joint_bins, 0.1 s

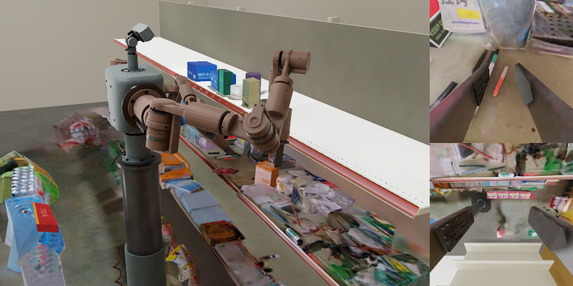R joints -9 34 54 -100 96 137 45, 336 -489 312, -2 0 -100, -1 -100 0, 82. L joints 8 76 22 -105 148 -87 65, 515 247 45, 70 13 -70, 18 -98 0, 38. Camera -335 -1656 852, 35 87 -34, 93 -37 0

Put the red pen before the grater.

128 128 128 128 128 128 128 254 127 121 132 123 134 139 134 99
